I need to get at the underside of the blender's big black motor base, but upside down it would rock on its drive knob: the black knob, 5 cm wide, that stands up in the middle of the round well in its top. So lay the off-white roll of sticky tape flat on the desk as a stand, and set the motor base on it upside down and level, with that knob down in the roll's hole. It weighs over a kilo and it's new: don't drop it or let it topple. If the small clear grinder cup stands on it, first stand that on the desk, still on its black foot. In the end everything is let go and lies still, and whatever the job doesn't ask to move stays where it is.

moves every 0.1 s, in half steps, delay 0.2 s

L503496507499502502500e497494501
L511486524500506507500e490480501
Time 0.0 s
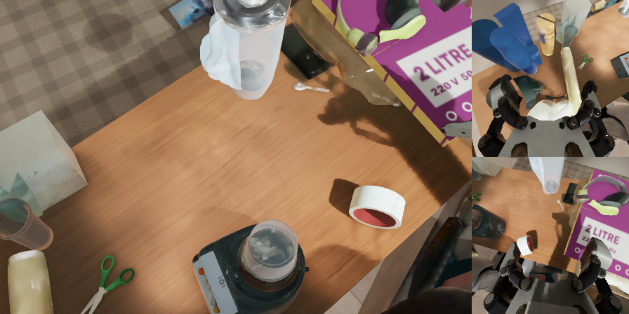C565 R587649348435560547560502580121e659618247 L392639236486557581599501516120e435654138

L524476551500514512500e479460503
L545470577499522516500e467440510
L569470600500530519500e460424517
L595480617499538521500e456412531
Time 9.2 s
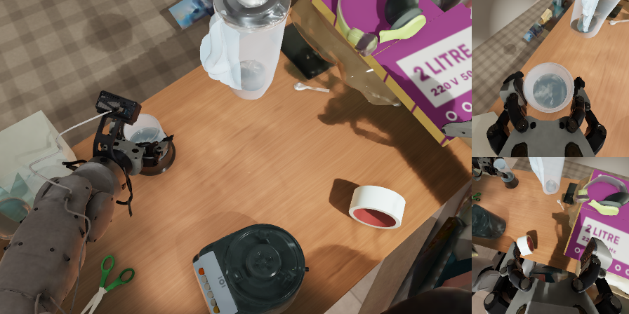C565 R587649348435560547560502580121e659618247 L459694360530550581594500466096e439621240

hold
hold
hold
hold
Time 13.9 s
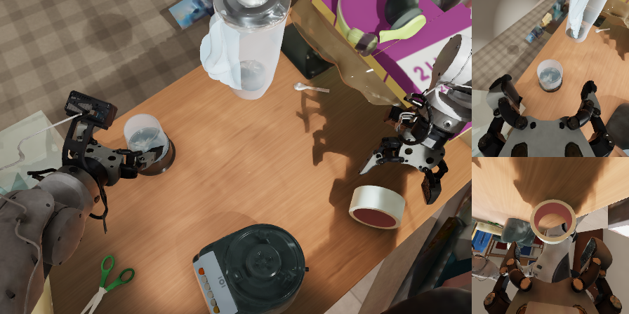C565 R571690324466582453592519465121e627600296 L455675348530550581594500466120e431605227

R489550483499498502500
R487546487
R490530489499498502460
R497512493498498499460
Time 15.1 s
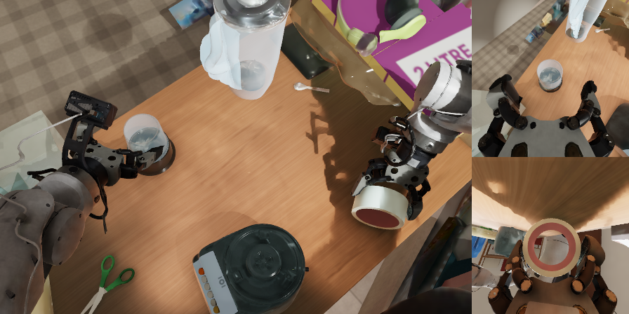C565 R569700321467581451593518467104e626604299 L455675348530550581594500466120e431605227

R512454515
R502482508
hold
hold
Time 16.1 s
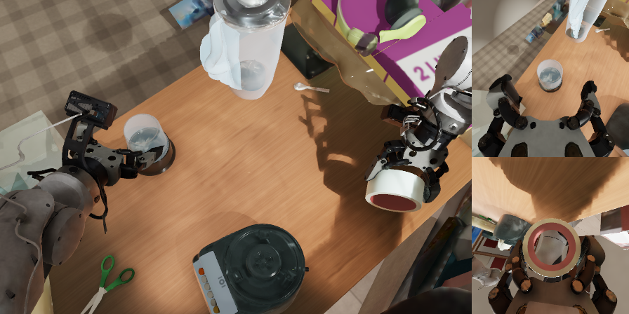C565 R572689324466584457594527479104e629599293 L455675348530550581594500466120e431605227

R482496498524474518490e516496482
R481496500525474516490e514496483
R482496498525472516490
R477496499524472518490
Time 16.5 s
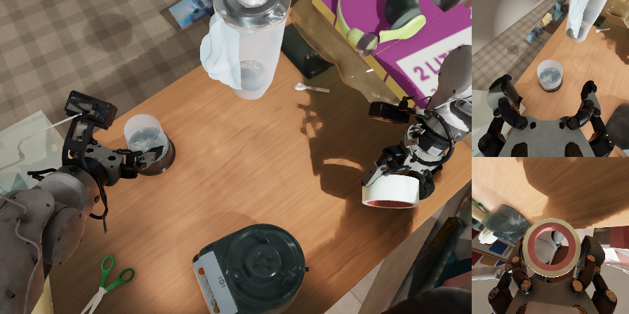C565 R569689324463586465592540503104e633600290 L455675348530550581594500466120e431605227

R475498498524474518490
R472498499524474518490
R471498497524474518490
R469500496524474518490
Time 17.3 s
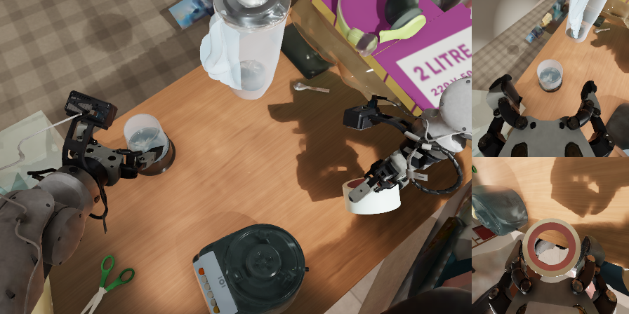C565 R559689324453586480570550552104e640604286 L455675348530550581594500466120e431605227

R466502497524472518490
R464504496524474518490
R466504494524474518490
R466506494522474517490
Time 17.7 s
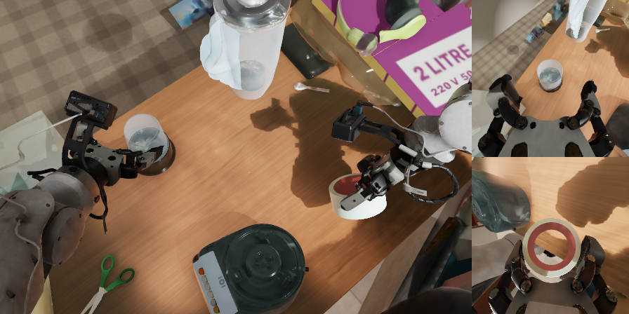C565 R553690324446583486551546573104e642607286 L455675348530550581594500466120e431605227

R466506494522474517490
R466508494522472517490
R467510493522472517490
R468510494522474517490
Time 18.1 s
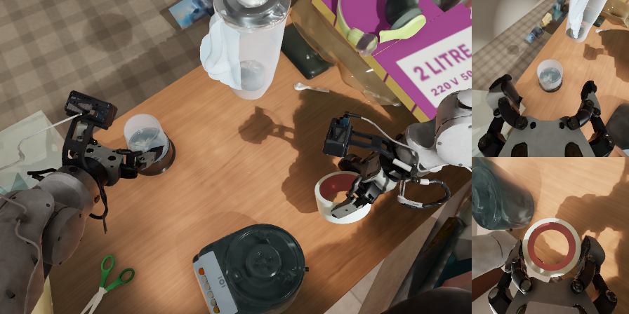C565 R546691324439579489531536588104e643612287 L455675348530550581594500466120e431605227

R468510494521474519490
R470512495523474520490
R474514495522474517490
R477516495522474517490
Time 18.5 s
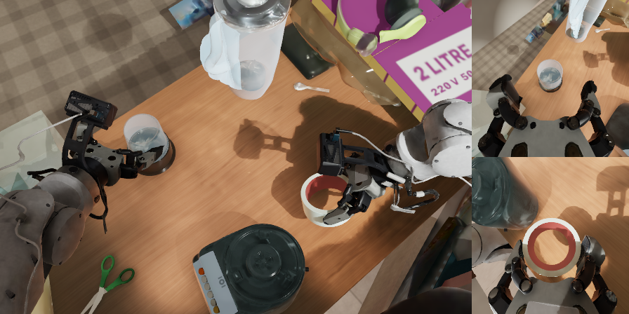C565 R540693323432573490508522597104e643618289 L455675348530550581594500466120e431605227

R478516497522474517490
R474538495516480513490
R470558495511484509490
R486548493505490503490
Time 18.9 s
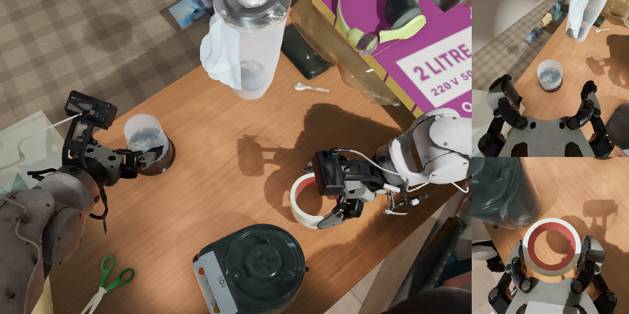C565 R534696323425566489489504599104e642622291 L455675348530550581594500466120e431605227

R499530494
R500518500
R500512500500500500517
R500504500500500500517
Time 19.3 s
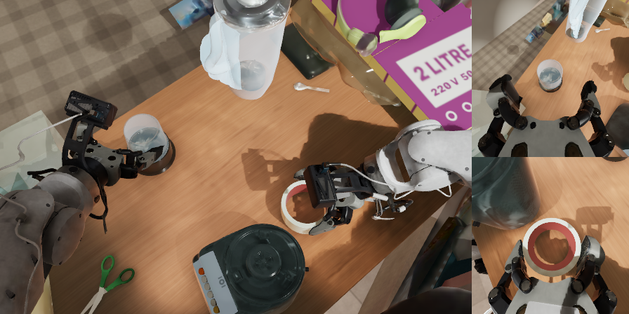C565 R532704322424564487483500599104e638621296 L455675348530550581594500466120e431605227

R499498502500500500515
hold
hold
hold
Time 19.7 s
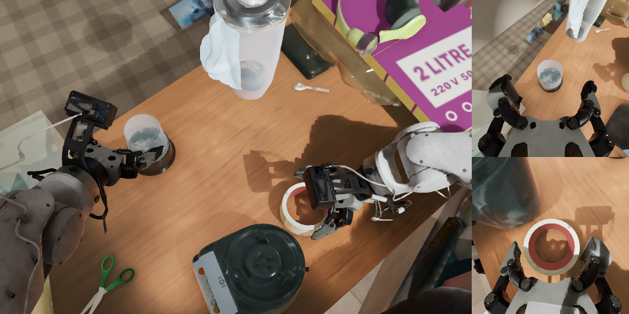C565 R532705322424564487483500599120e638621296 L455675348530550581594500466120e431605227

hold
R509464501
R518430502
R516406508
R518404509
R509438508
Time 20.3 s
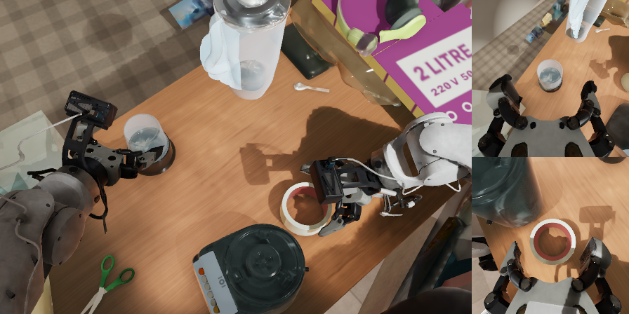C565 R535697322426565486483502598120e642622292 L455675348530550581594500466120e431605227

R497472505
R499498497
hold
hold
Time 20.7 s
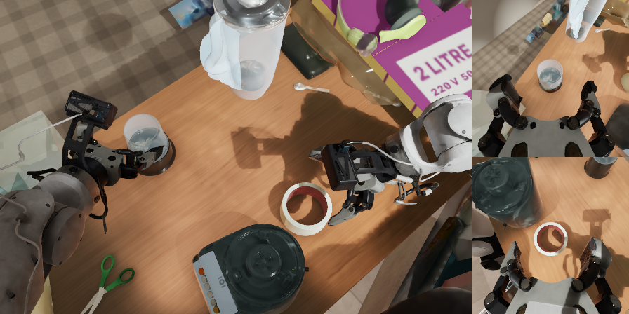C565 R536687323425564487483500599120e646626287 L455675348530550581594500466120e431605227

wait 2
R502502501498502499500e501502498
R507504504496506499500e502502497
R511504512491510499500e503502495
R517508518487514498500e503504495
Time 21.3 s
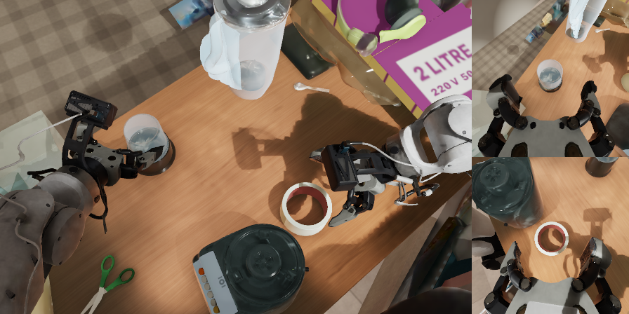C565 R537687323425564487484501599120e647627287 L455675348530550581594500466120e431605227

R524512523483520496500e505504492
R531516522479522496500e507504490
R534514525476524496500e507504490
R539516525471528497500e508506488
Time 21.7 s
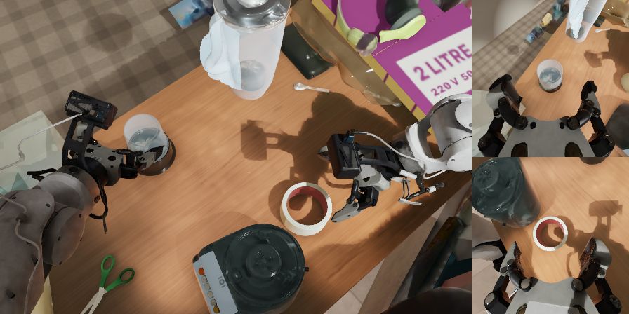C565 R540689326424564488494512599120e648627286 L455675348530550581594500466120e431605227

R538516522468528498500e508508488
R540518519465528499500e508510488
R540516516462528499500e508510488
R538516511460528500500e507512490
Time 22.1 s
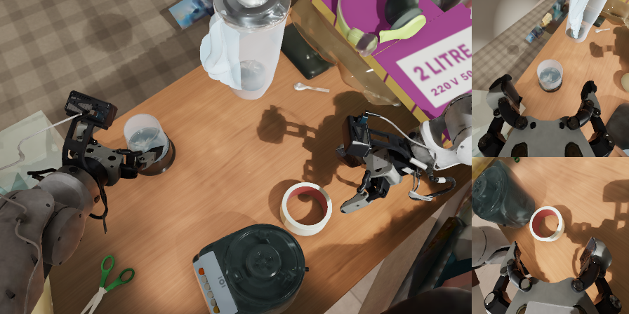C565 R548692329423563487513534593120e649628284 L455675348530550581594500466120e431605227

R534512506458528501500e507512490
R531510504458526506500e505514492
R528504501457522508500e504514493
R526500500457520508500e502516497
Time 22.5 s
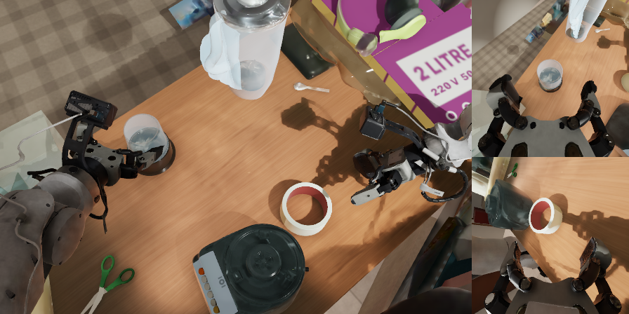C565 R555695330420558484529560574120e650631282 L455675348530550581594500466120e431605227

R520496499458518509500e502514497
R518490498461516513500e502514497
R516486498462514514500e501514498
R514484500465512513500e500514500
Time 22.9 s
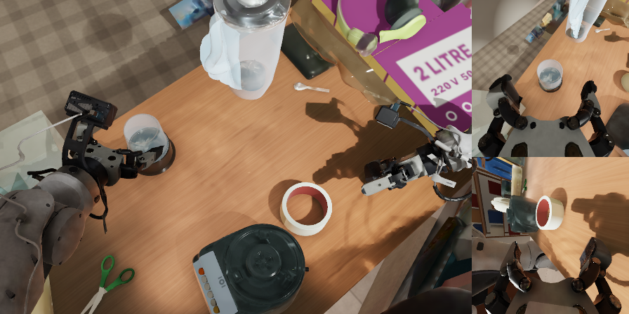C565 R559695329414546479532582548120e651633281 L455675348530550581594500466120e431605227

R511480502467510514500e499514502
R511480505470508514500e498512503
R511480505474508514500e498510503
R510480507478506512500e499508502
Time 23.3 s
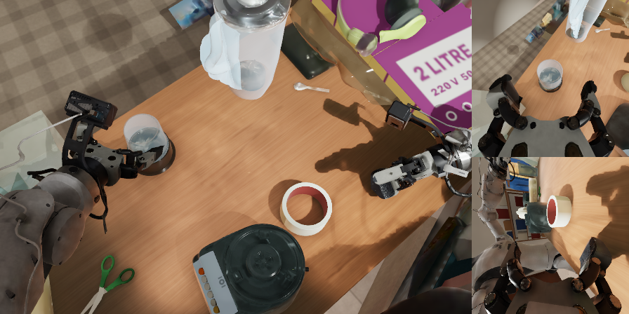C565 R562691328408531476526594523120e651636281 L455675348530550581594500466120e431605227

R509484504482504510500e499508502
R506484506486504510500e499506502
R505488503490504508500e500504500
R503494502493502503500e500504500
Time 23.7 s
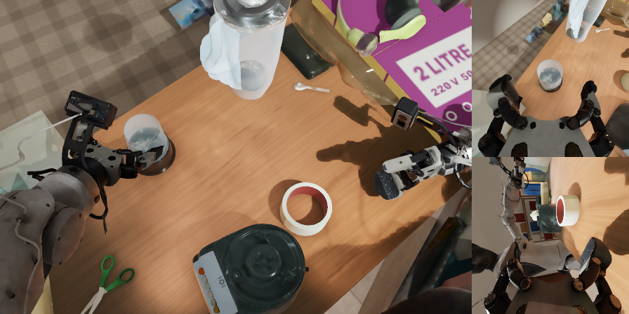C565 R563687329405519476518598507120e651637282 L455675348530550581594500466120e431605227

R503498502e500502500
R502498504
hold
hold
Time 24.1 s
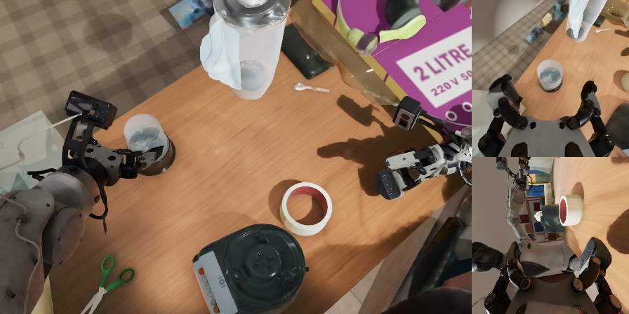C565 R564686329404516476516599504120e650637282 L455675348530550581594500466120e431605227

hold
L502498501502502501500e502500501
L509494504507506504500e503500502
L522486507512514508500e504500505
L537478505518522509500e506500506
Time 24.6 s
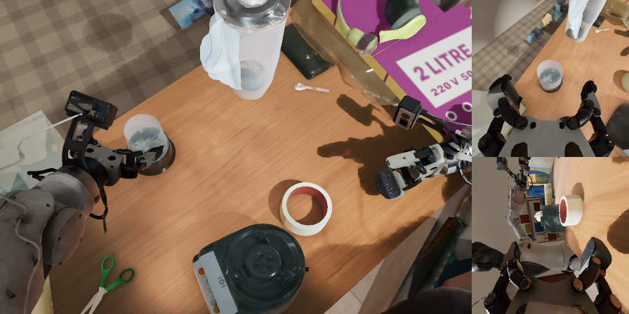C565 R564686329404516476516599503120e650637282 L455675348530549582594501465120e431605227

L548472503522528510500e507498507
L560474496524534511500e508498510
L571474487526542512500e510498511
L580476473524548511500e511498512
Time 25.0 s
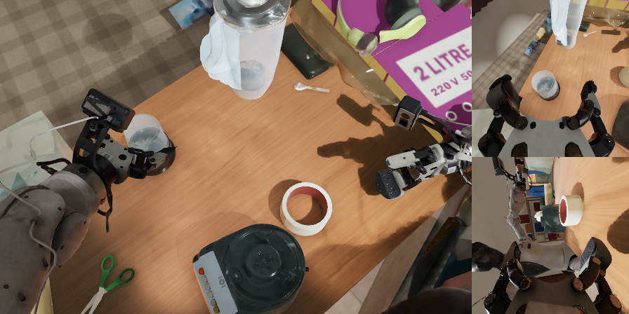C565 R564686329404516476516599503120e650637282 L463670348541540582586513450120e432604228

L585484458521550509500e511498512
L589490444518554509500e511498512
L588498428514556507500e513498513
L579504416508556505500e513498513
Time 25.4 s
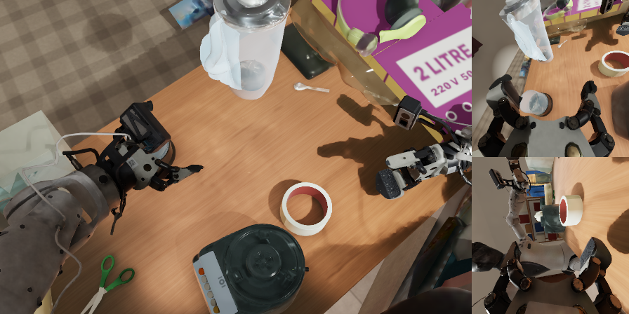C565 R564686329404516476516599503120e650637282 L481665341566531568562529427120e434604230

L567512405502556504500e513498513
L556512400498556503500e513500513
L541516400493552503500e513500513
L529516404489546502500e514500512
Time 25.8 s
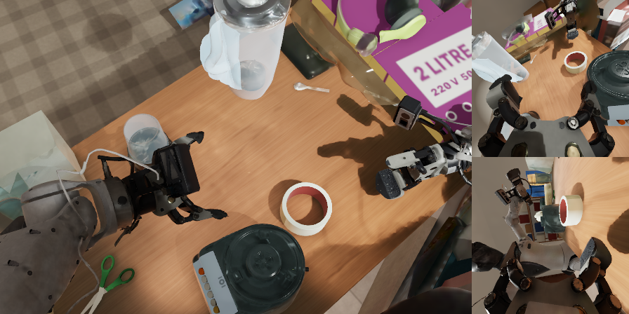C565 R564686329404516476516599503120e650637282 L497666322588530537526535410120e437604232

L519516412486540503500e512500510
L510512423486534503500e511500509
L504508436486528503500e509500508
L501506448487522501500e507500507
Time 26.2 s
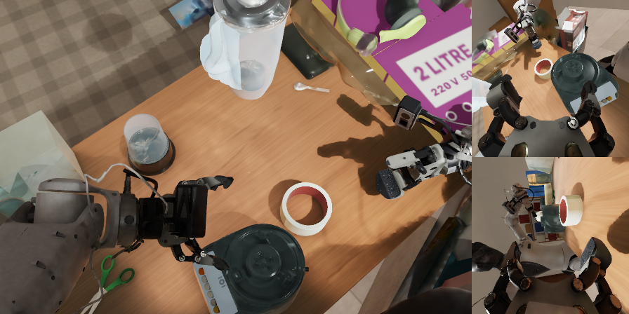C565 R564686329404516476516599503120e650637282 L503669303594533504494528404120e439604234

L500504464490516501500e507500504
L499504480494508501500e505500503
L497502493e502498501
L499502497
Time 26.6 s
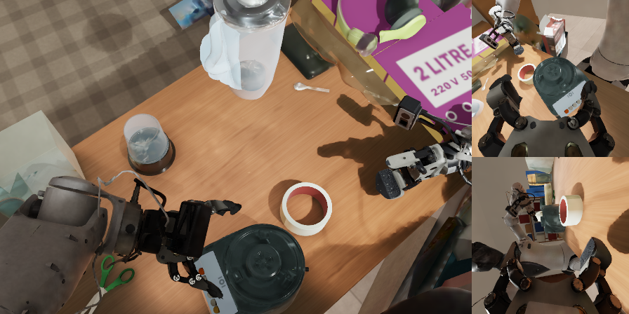C565 R564686329404516476516599503120e650637282 L503670293593534488480520404120e440604236

hold
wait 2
L530502494499502502493
L560504492499500502493
L561500490500502500495
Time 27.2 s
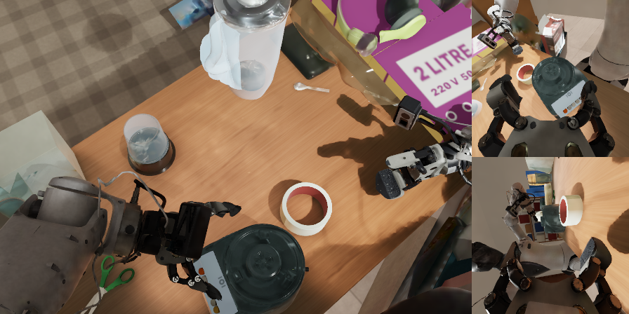C565 R564686329404516476516599503120e650637282 L504671292593534488480520404119e441603236

L552508491501502498488
L547514495501502498489
L544516491498502499493
L528510494
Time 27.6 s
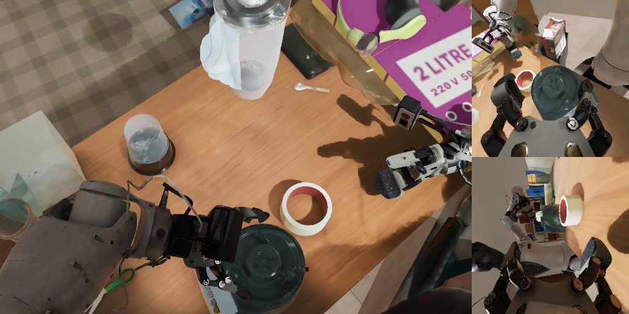C565 R564686329404516476516599503120e650637282 L515672291593534488480520404107e443602237

L517514497500500500491
L511518498500500500491
L512518496498500499494
L508516498
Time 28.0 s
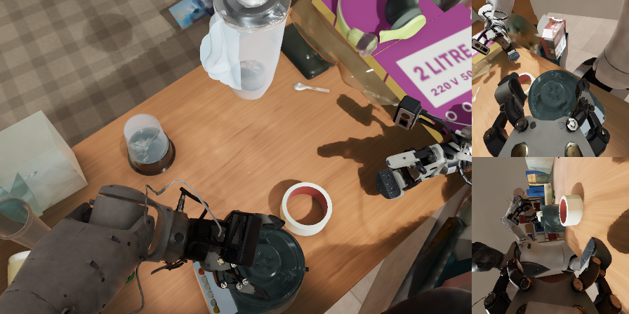C565 R564686329404516476516599503120e650637282 L519675291593534487480520404098e445603239

L506512499
L503510499
L502510501
L502510501
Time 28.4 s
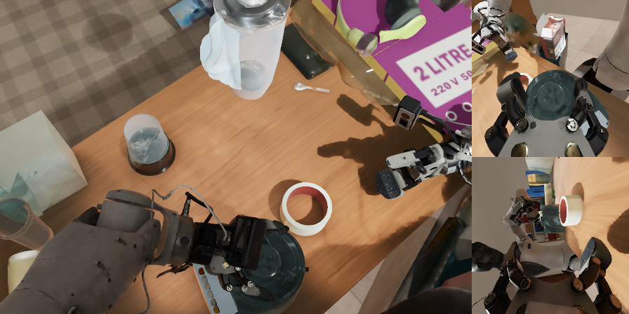C565 R564686329404516476516599503120e650637282 L521678290593534487480519404094e445605240

L499510502
L499512502
L499508502
hold
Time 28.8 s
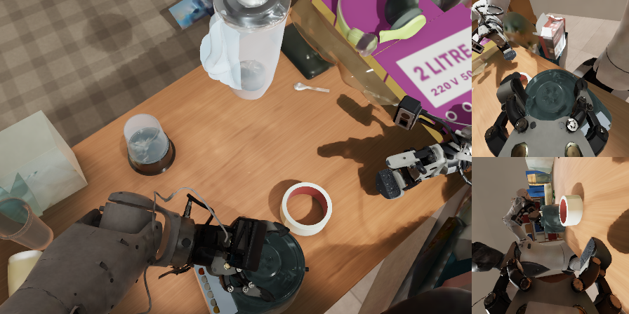C565 R564686329404516476516599503120e650637282 L521680290593534487480519404094e446606241

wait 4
L500504500
L500508500
L500506500
L500506500
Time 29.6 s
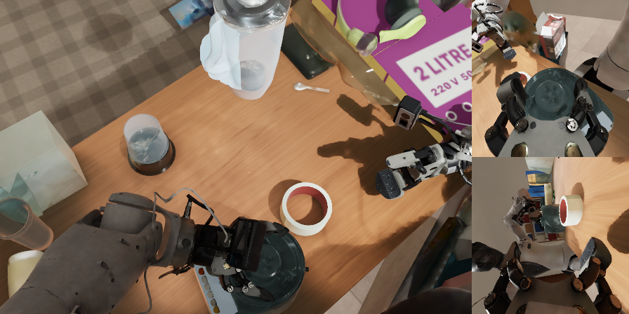C565 R564686329404516476516599503120e650637282 L521681290593534487480519404094e446607241

L500506500
L500506500
L498506499
L498506499
L498506499
L498506499
L498506499
L498506499
L498506499
L498506499
L498506499
L498506499502500501486
L498504499502500501486
L498504499499500502460
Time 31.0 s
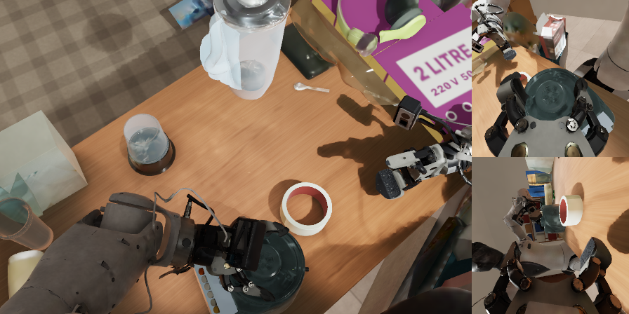C565 R564686329404516476516599503120e650637282 L521681290593533487480520404092e446607241

L498504499499500502460
L500502500499500502460
L498502499501500503460
L498500499499500502460
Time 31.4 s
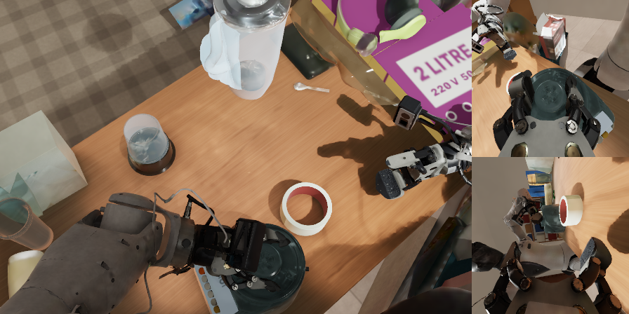C565 R564686329404516476516599503120e650637282 L521681290593533487480520404060e446607241

L498500499499500502460
L498492499
L498484499
L498472499
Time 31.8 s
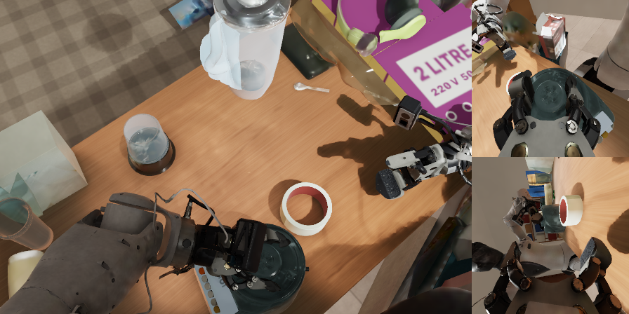C565 R564686329404516476516599503120e650637282 L521681290593534487479520404060e446607241

L500458500
L504460505
L506468506503500492490
L507474504503500492490
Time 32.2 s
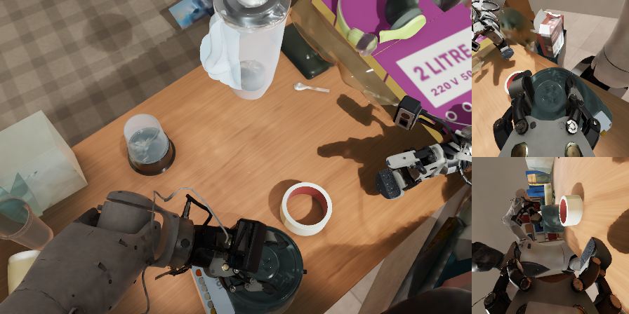C565 R564686329404516476516599503120e650637282 L520679289592537486479518404060e446604240

L507476507502498494490
L507476507
L508476505502500494490
L505482503
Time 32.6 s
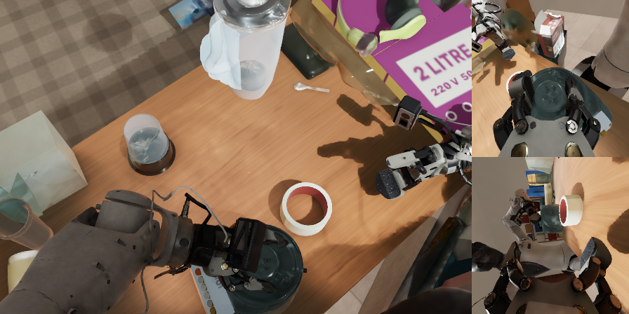C565 R564686329404516476516599503120e650637282 L520678289592536487479518404060e446604240

L501492503
L501496503
L501496503
hold
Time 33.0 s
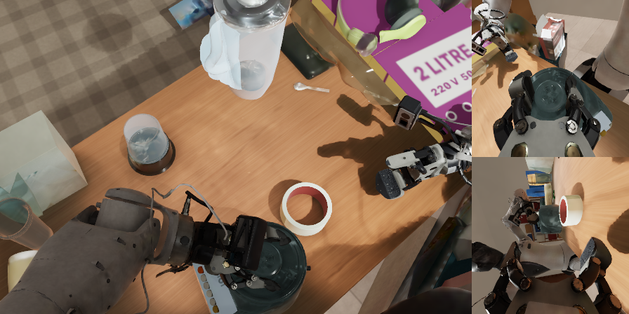C565 R564686329404516476516599503120e650637282 L521676290593535487479519404060e445603239

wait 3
L502482504500484500490
L503466507500470500490
L504460505500464500490
L505466508499464502490
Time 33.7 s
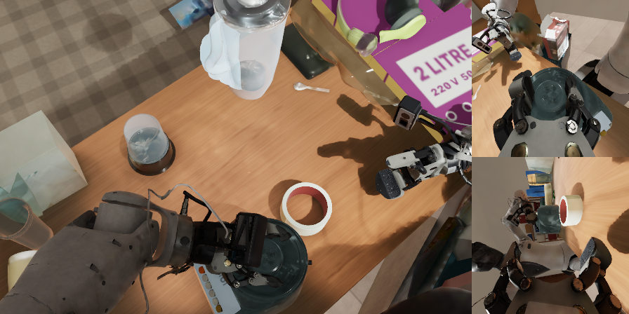C565 R564686329404516476516599503120e650637282 L521673291594534495487519403060e444601237

L507474512499464502490
L510478518501462503490
L512486522499462502490
L515488524499464502490
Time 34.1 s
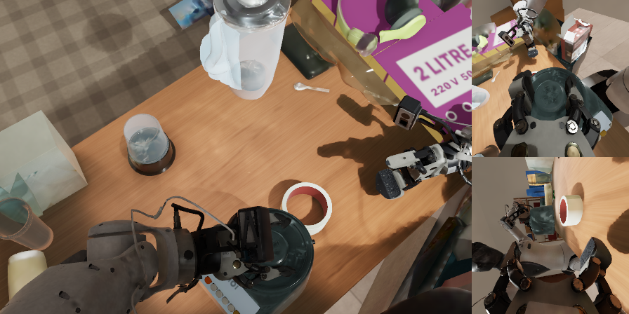C565 R564686329404516476516599503120e650637282 L523666295592534521515519403060e442591229

L519492529500464500490
L522492531502464501490
L526500534501466503490
L527500535499466502490
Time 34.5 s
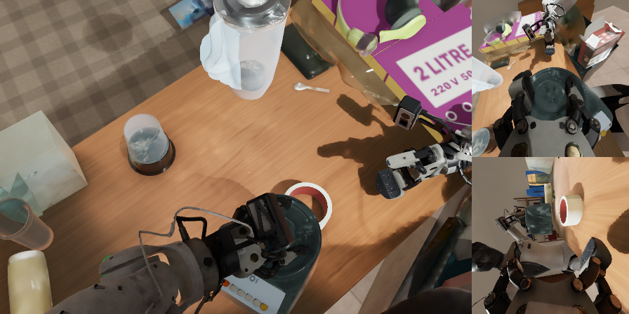C565 R564686329404516476516599503120e650637282 L525663303582534546542519411060e443586226

L527502539499466502490
L530504541500466500490
L532508542502464501490
L532508542501466503490
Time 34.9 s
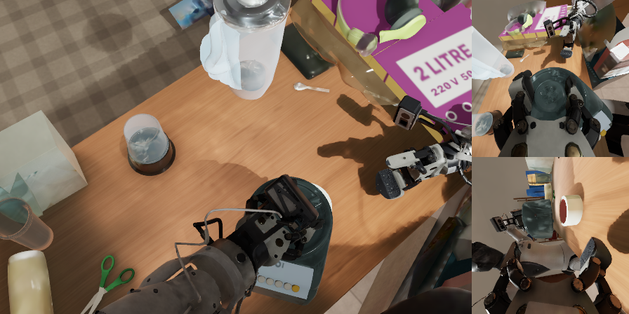C565 R564686329404516476516599503120e650637282 L529663312566534567565519426060e448586229

L531506540499470502490
L527502539502474501490
L521500533503478499490
L514500519502488501490
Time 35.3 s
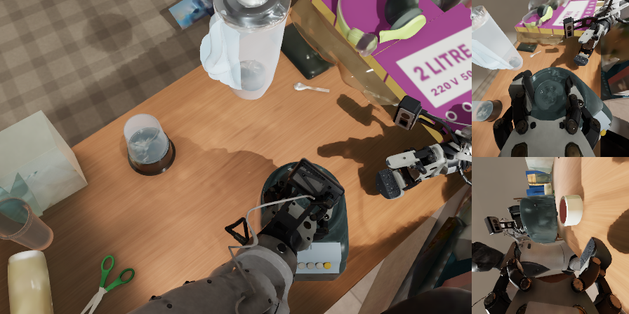C565 R564686329404516476516599503120e650637282 L534665321546535581582519445060e455589236

L512498515502492501490
L508498520502490501490
L508496520503490499490
L509496515503492499490
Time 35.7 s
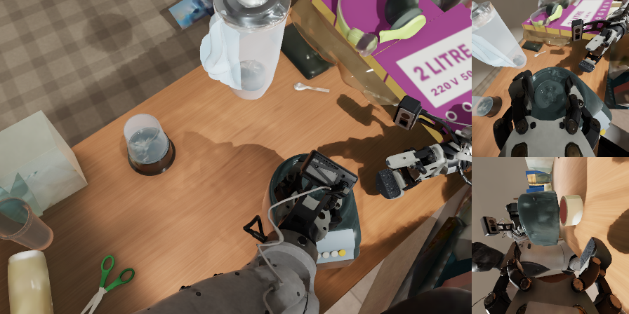C565 R564686329404516476516599503120e650637282 L537665325538535586587519454060e460592241

L507496514502492501490
L506496513502494501490
L506496513503494502490
L504496512503494502490e523496505
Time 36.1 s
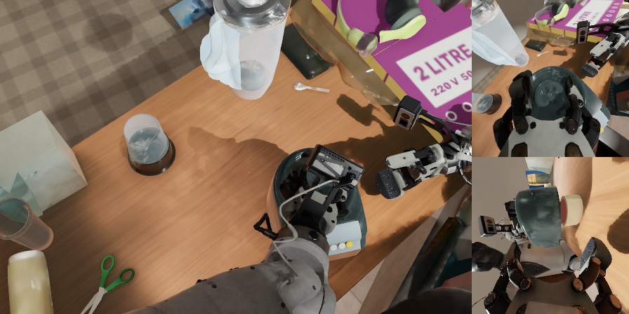C565 R564686329404516476516599503120e650637282 L538666327532535588590518460059e462594243

L507496512503496499490e524494504
L503492509
L497494508
L497494505
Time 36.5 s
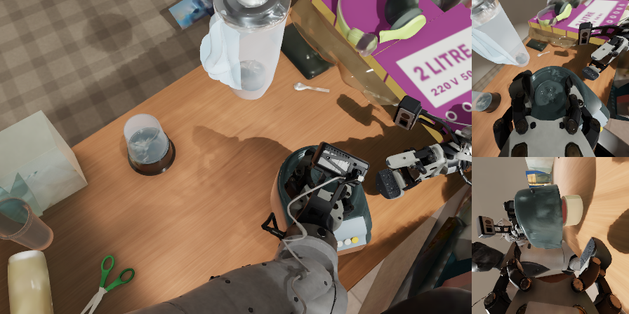C565 R564686329404516476516599503120e650637282 L539666329529535589591518463059e466593244

L497494505
L497494505
L497496505
L498498503
hold
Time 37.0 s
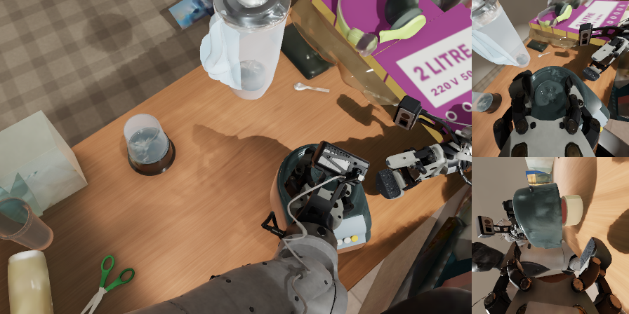C565 R564686329404516476516599503120e650637282 L539665329529535589591519463059e466593244

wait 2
L502508501
L502514501
L504518498
L505514496
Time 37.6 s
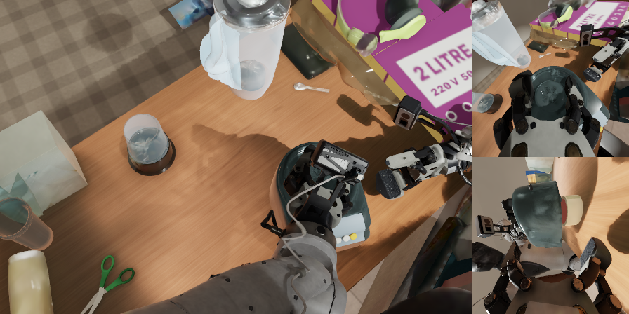C565 R564686329404516476516599503120e650637282 L539666330528534590591519464059e466594244

L504512498
L503512499e515498503
L503514499e517498504
L502516497
